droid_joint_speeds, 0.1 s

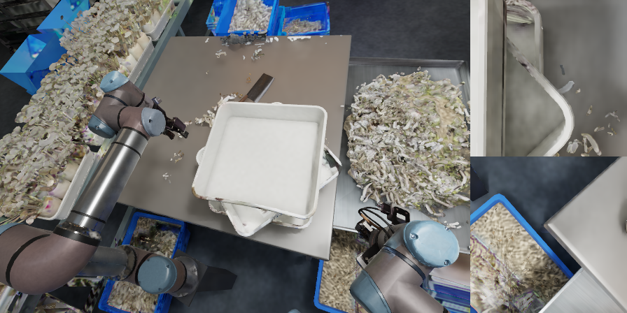R joints 69 -112 120 -99 -82 12, 373 -267 252, 8 12 -99, 53 84 14, 55. L joints 101 -91 94 -93 -106 -1, 468 458 318, 6 -27 -96, -21 94 -28, 70. Camera 196 -136 1058, 31 40 -86, 44 -86 -24

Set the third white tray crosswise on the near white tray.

[0.00, 0.00, 0.00, 0.00, 0.00, 0.00, 0.37, 0.23, 0.11, -0.15, 0.10, 0.01, 0.24, 0.20]
